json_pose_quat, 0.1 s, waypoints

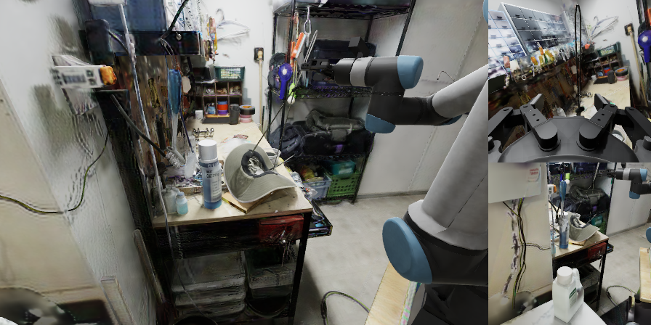R 542 -159 469, 100 -7 -3, -7 -92 -38, 85. Camera 152 552 511, 63 -64 -44, -71 -70 -1
{"arm": {"position": [0.542, -0.159, 0.469], "rotation": [0.112, -0.698, 0.163, -0.688], "gripper": 0.085}}

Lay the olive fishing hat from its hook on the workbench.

{"arm": {"position": [0.536, -0.160, 0.470], "rotation": [0.110, -0.702, 0.164, -0.685]}}
